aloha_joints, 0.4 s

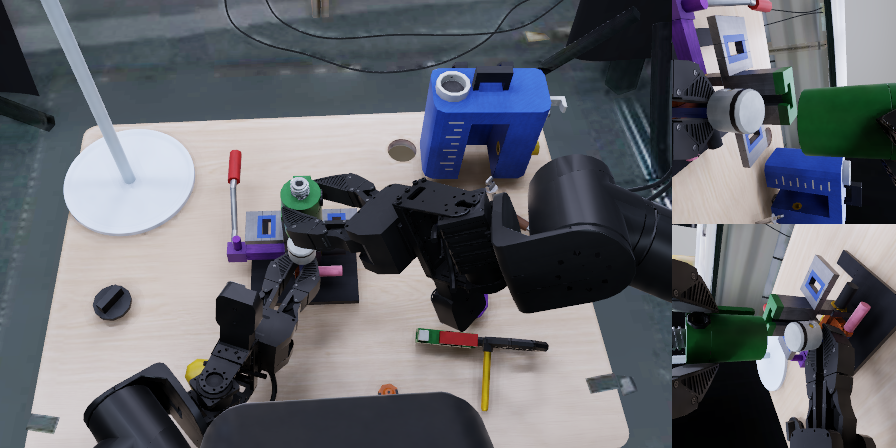R joints -64 -52 60 -126 81 -45 38, 472 10 238, 61 60 -52, -70 71 0, 48. L joints -8 37 -45 -117 35 16 29, 485 23 73, 88 -37 -30, -39 -92 -1, 14. Camera 19 0 906, 54 -3 -84, -5 -100 0
[-0.138, 0.652, -0.777, -2.048, 0.610, 0.285, 0.505, 0.13, -1.113, -0.915, 1.043, -2.202, 1.408, -0.778, 0.669, 0.45]

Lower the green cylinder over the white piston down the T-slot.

[-0.138, 0.652, -0.777, -2.048, 0.610, 0.285, 0.505, 0.09, -1.097, -0.896, 1.061, -2.176, 1.455, -0.766, 0.646, 0.06]
